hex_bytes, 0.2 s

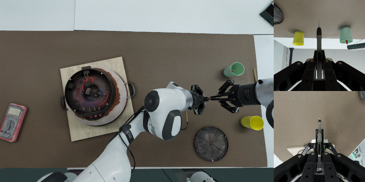R 345 623 47, -43 90 -3, 6 0 -100, 8. L 331 682 45, 80 60 6, -7 0 100, 11. Camera 879, 2 99 12, 100 -2 0

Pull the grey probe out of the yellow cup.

8077FF7FC808803804A837FB7FC7F8800800800FFF
